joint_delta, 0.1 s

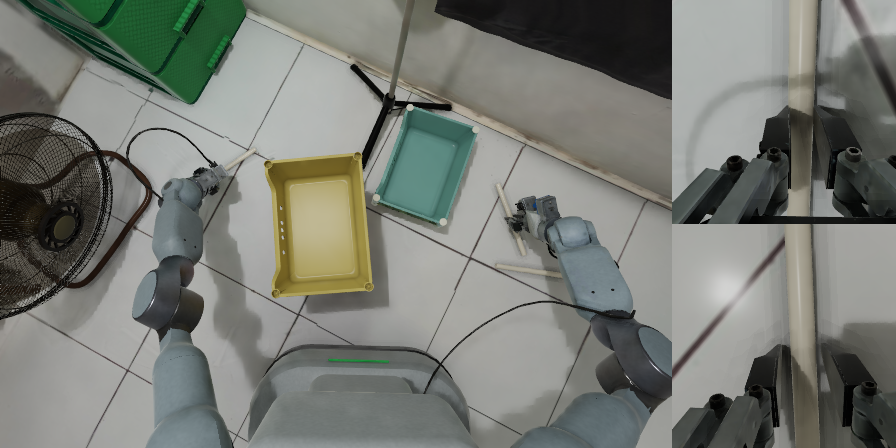R joints -34 41 -32 46 50 -26 -22, 446 -491 14, 27 9 -96, 30 -95 0, 27. L joints 21 -62 19 -15 10 1 29, 590 486 14, 42 5 -91, -76 -53 -38, 15. Camera 294 11 1231, 11 5 -99, 1 -100 -5

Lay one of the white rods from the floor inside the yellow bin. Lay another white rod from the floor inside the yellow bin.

R501498494504500501503473 L508505499488498505499485
